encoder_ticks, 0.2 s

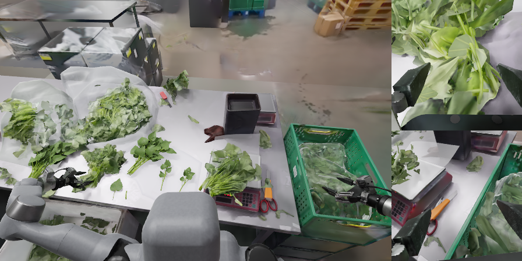R joints -152 36 140 89 55 -30 -78, 301 -580 290, 72 39 -58, 48 -88 0, 88. L joints 104 24 -12 -54 -105 -24 66, 450 636 40, 58 -46 -68, -62 -79 1, 88. Camera -87 -42 1065, 66 4 -75, 2 -100 -3
323,2452,3638,3062,2669,1706,1159,88,3232,2317,1912,1432,853,1777,2796,88

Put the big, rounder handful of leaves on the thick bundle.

323,2452,3638,3062,2669,1706,1159,88,3302,2314,1861,1444,849,1763,2780,88
